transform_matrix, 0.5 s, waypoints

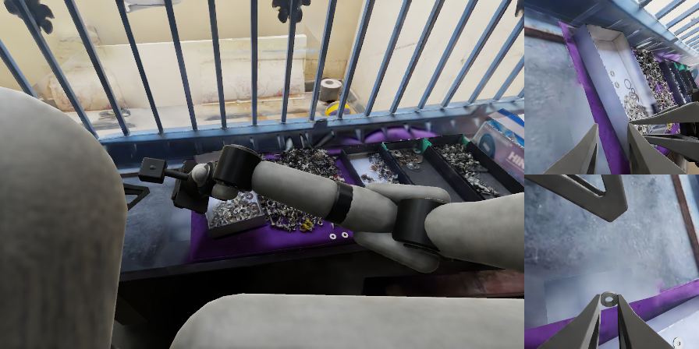R 425 253 84, 20 62 -76, 97 -3 23, 13. L 421 329 108, 70 -62 -36, -21 -66 72, 23. Base. Camera 62 61 549, 69 1 -72, 2 -100 1
right matrix: -0.119 0.972 0.204 0.425 0.788 -0.033 0.615 0.253 0.604 0.234 -0.762 0.084; gripper: 0.013
left matrix: 0.684 -0.210 0.699 0.421 0.425 -0.663 -0.616 0.329 0.593 0.718 -0.364 0.108; gripper: 0.023
base: 0.000 0.000 0.000

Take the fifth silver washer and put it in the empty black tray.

right matrix: -0.132 0.968 0.213 0.428 0.772 -0.034 0.634 0.268 0.621 0.248 -0.743 0.085; gripper: 0.007
left matrix: 0.688 -0.209 0.695 0.421 0.426 -0.659 -0.619 0.324 0.588 0.722 -0.365 0.105; gripper: 0.022
